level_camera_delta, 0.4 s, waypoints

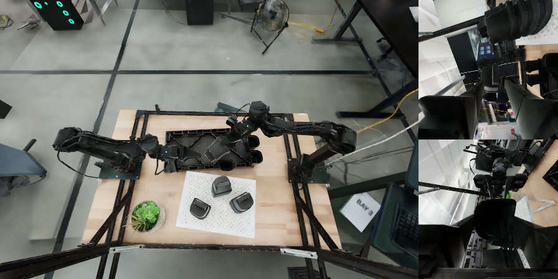R 55 630 278, -81 5 -58, -5 99 15, 62. L -45 655 245, 99 -4 -11, 6 97 24, 36. Camera 941, 0 90 43, 100 0 0

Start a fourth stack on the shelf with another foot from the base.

R500497501500500501485 L500501500500500501501
